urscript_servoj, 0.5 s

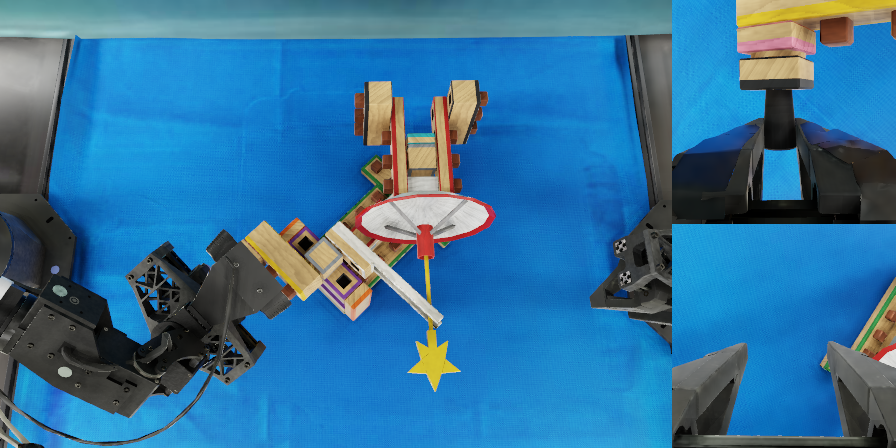R joints 21 -49 49 0 63 -61, -71 -274 203, -15 43 -89, 16 90 40, 43. L joints -27 2 28 36 72 -82, -37 141 126, 56 -15 -82, -67 -66 -34, 15. Camera -174 -5 791, 30 2 -95, 2 -100 -2
servoj([0.3711, -0.8622, 0.8617, -0.0042, 1.0973, -1.0694]) # right
rq_move(97) # right
servoj([-0.4725, 0.0400, 0.4872, 0.6271, 1.2547, -1.4265]) # left
rq_move(201) # left

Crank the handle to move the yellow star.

servoj([-0.4724, 0.0567, 0.4922, 0.6307, 1.2331, -1.4453]) # left
rq_move(255) # left
